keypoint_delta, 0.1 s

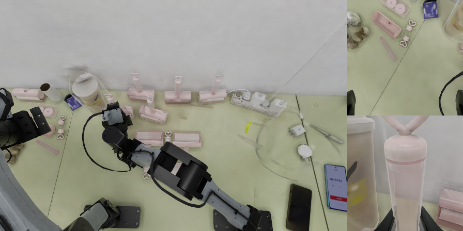R -233 711 347, -27 8 96, 96 0 27, 20. L -393 497 170, -29 88 37, 87 8 49, 98. Camera 811, 0 92 39, 100 0 0

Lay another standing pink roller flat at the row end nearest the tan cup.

R512470492520500506481500495 L500500500
